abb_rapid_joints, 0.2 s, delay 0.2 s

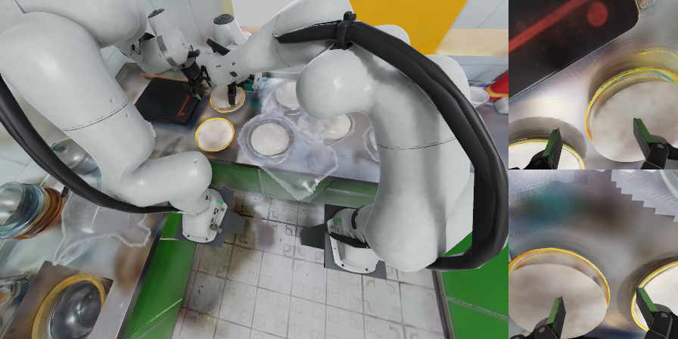R joints 41 48 8 -76 -4 130 132, 522 270 301, 4 12 -99, -99 -13 -5, 88. L joints 24 20 -8 -121 -8 139 -37, 556 432 300, 2 -15 -99, 88 -48 8, 88. Camera -91 10 924, 37 14 -92, 16 -98 -9
T_ROB_R: MoveAbsJ [41.1,47.7,7.8,-75.7,-3.7,129.6,131.9], vmax, fine, tool0;
T_ROB_R: g_MoveTo 87.6;
T_ROB_L: MoveAbsJ [23.8,19.9,-7.9,-121.3,-8.4,139.2,-37.4], vmax, fine, tool0;
T_ROB_L: g_MoveTo 87.6;

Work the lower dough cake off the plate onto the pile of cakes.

T_ROB_R: MoveAbsJ [41.3,40.6,11.9,-89.6,-5.2,138.5,106.3], vmax, fine, tool0;
T_ROB_L: MoveAbsJ [33.8,8.7,-12.2,-137.5,-21.4,141.9,-1.1], vmax, fine, tool0;
T_ROB_L: g_MoveTo 47.2;
